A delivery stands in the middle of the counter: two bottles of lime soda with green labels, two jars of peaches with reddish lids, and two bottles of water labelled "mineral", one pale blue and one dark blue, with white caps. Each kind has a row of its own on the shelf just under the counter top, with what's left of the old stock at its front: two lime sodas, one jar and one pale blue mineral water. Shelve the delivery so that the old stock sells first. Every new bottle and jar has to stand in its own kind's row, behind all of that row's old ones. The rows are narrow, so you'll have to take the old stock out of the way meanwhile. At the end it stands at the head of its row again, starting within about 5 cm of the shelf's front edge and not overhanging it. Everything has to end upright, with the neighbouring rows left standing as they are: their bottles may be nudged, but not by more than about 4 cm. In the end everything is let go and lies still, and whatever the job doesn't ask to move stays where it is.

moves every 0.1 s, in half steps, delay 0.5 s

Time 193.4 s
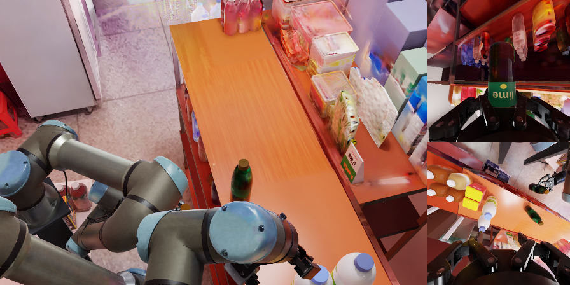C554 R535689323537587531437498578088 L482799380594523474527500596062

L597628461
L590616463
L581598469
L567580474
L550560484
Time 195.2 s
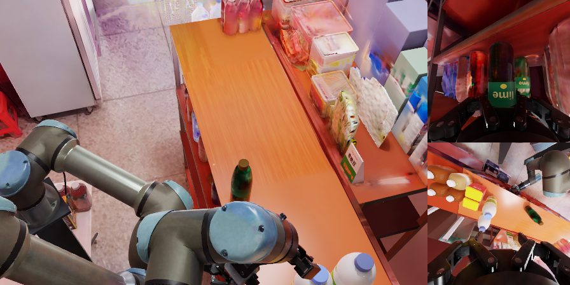C554 R535689323537587531437498578088 L524856362594523474527500596062

L534494514498482499490
L532494513498482499490
L523496509500488500490
L523496506500488500490
L523496509500488500490
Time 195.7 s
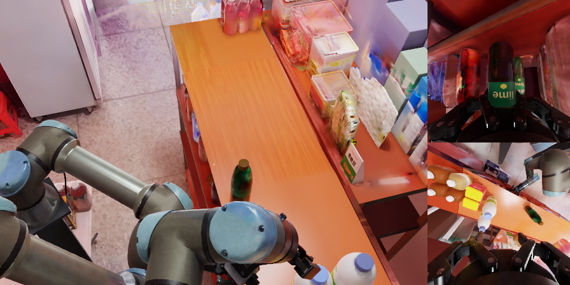C554 R535689323537587531437498578088 L529856365596523484517500599062

L529496511498484499490
L526494511498486499490
L523496509500488500490
L515498506500492500490
L517496504500492500490
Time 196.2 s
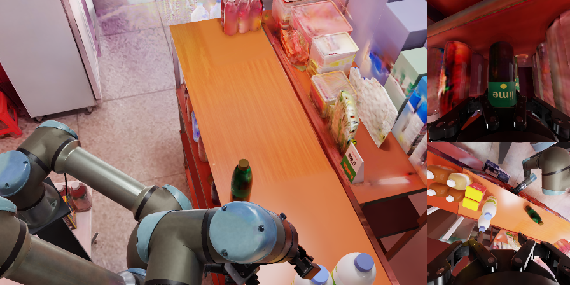C554 R535689323537587531437498578088 L534856368597523495505500600062

L515498503498492499490
L515500506500492500490
L515498503498492499490
L513502506500492500490
L511502505500494500490
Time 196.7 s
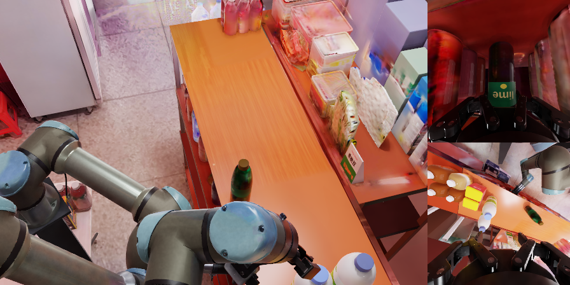C554 R535689323537587531437498578088 L539856371597523505495500600062

L509502504500494500490
L507502505
L508502506500494500490
L506502502
L505502503
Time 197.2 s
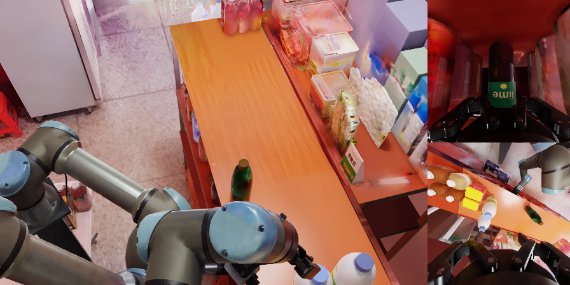C554 R535689323537587531437498578088 L542856372597523511489500599062

L503504500
L503506500
L503506502500498500490
L503506502
L502506504
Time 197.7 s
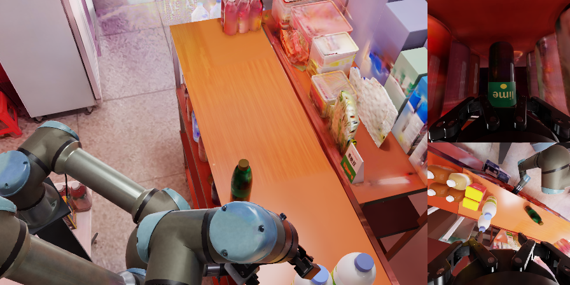C554 R535689323537587531437498578088 L544857373596523514486500599062

L502506501
L502506501
L503506502500498500490
L503506502
L503506502
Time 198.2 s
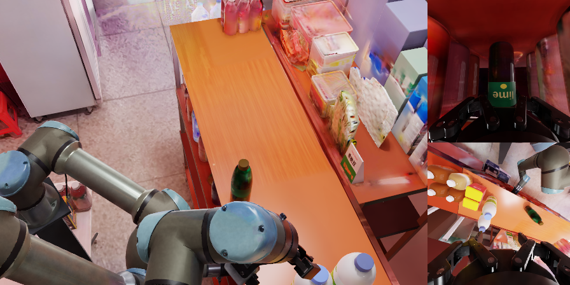C554 R535689323537587531437498578088 L544858373596523515485500599062

L503504500
hold
hold
hold
hold
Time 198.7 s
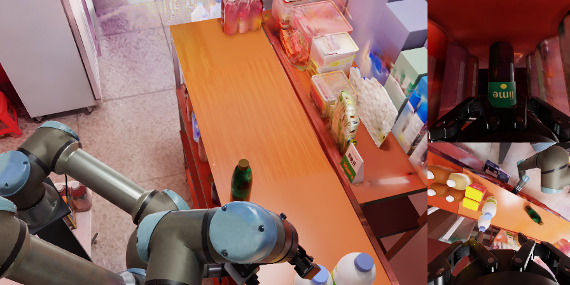C554 R535689323537587531437498578088 L545859374596523516484500599062

L500500500500498500526
L499500502500498500526
L472480488500510500526
L445460473500524500520
L416436467500534500508
L410426471500536500500
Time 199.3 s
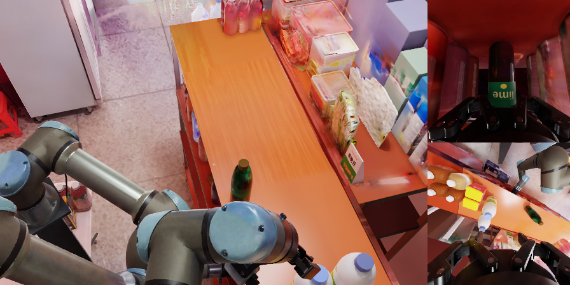C554 R535689323537587531437498578088 L545859374596523516484500599062

L403422475500536500500
L403422478500536500500
L407418490500528500500
L412412503500522500500
L432406530500502500500
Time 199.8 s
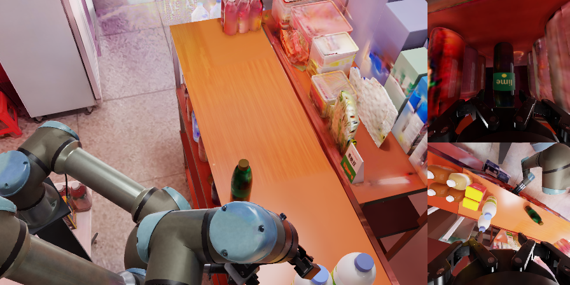C554 R535689323537587531437498578088 L534852370597523502498500600088

L447402551500486500500
L461398565500474500500
L463398569501474498500
L461398565501480498500
L457398560500486500500
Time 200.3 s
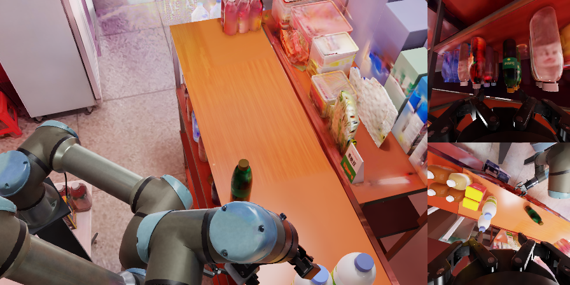C554 R535689323537587531437498578088 L513834368595523480521500598088

L461394555498494499500
L468392558
L484390560
L496390564
L507406556
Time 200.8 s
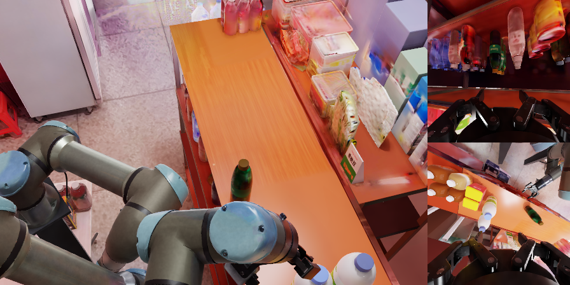C554 R535689323537587531437498578088 L503811382597523495505499600088

L510422549
L509456526
L504480512
hold
hold
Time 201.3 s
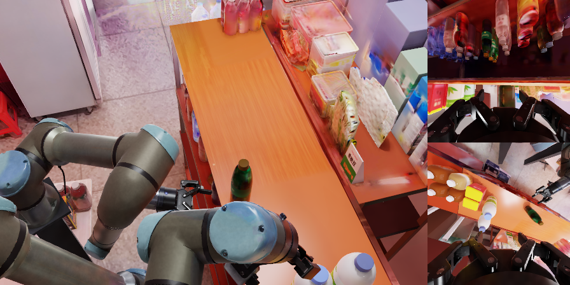C554 R535689323537587531437498578088 L498787396597522497503500600088

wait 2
L523486499
L547470499
L570454498
L572452499
L573450498
L574448499
